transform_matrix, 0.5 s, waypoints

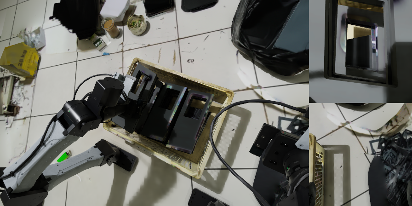R 276 -277 322, 49 -3 -87, -3 -100 1, 97. L 251 169 182, 48 -1 -88, -2 -100 0, 84. Camera 198 -131 756, 11 36 -93, 39 -87 -29
right matrix: 0.869 -0.029 0.494 0.276 -0.019 -0.999 -0.026 -0.277 0.495 0.013 -0.869 0.322; gripper: 0.097
left matrix: 0.878 -0.025 0.478 0.251 -0.024 -1.000 -0.008 0.169 0.478 -0.005 -0.879 0.182; gripper: 0.084

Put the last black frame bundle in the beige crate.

right matrix: 0.868 -0.021 0.497 0.276 -0.015 -1.000 -0.016 -0.275 0.497 0.006 -0.868 0.322; gripper: 0.098
left matrix: 0.875 -0.026 0.483 0.252 -0.023 -1.000 -0.011 0.169 0.483 -0.002 -0.876 0.185; gripper: 0.043
